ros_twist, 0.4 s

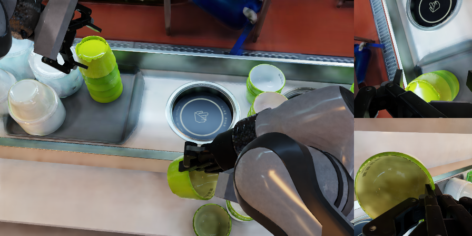R 270 -27 367, 0 62 -78, 1 78 62, 5. L 528 213 415, 32 -47 -82, -82 29 -49, 89. Camera 57 -27 961, 48 4 -88, 8 -100 0

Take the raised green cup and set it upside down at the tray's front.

right_twist: {linear: {x: 0.179, y: 0.056, z: 0.187}, angular: {x: 0.94, y: 0.03, z: 0.00}}
right_gripper: {position: 0.000}
left_twist: {linear: {x: -0.133, y: -0.101, z: 0.025}, angular: {x: -1.03, y: -0.21, z: -0.18}}
left_gripper: {position: 0.089}
